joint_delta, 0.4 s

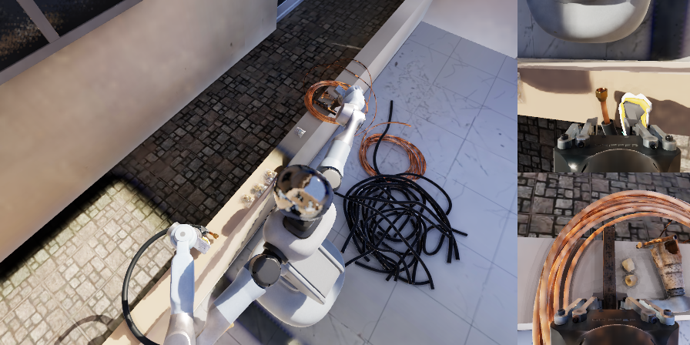R joints -135 -12 28 30 109 0 -48, 298 -911 22, 46 -18 -87, -6 -98 17, 17. L joints 129 8 -101 -128 8 -41 67, 330 226 137, 11 -24 -96, 0 97 -24, 38. Camera -61 317 1385, 28 -37 -89, -80 -61 0

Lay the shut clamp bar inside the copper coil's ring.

R462498521491515506497483 L500500500500500500500501
